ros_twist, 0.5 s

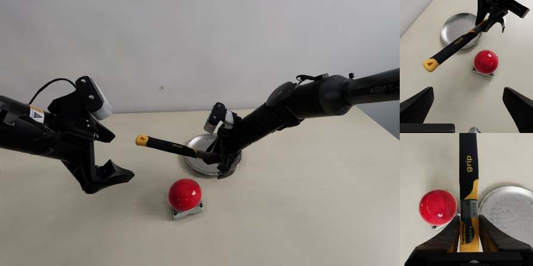R 318 -36 128, 18 63 -75, 96 -29 -2, 25. L 233 147 229, 43 -39 -81, -83 -53 -18, 98. Camera -13 -13 477, 77 0 -64, -2 -100 -3

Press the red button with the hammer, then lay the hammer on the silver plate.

right_twist: {linear: {x: 0.114, y: -0.061, z: -0.039}, angular: {x: -0.06, y: 0.02, z: -0.27}}
right_gripper: {position: 0.000}
left_twist: {linear: {x: 0.000, y: 0.000, z: 0.000}, angular: {x: 0.00, y: 0.00, z: 0.00}}
left_gripper: {position: 0.100}
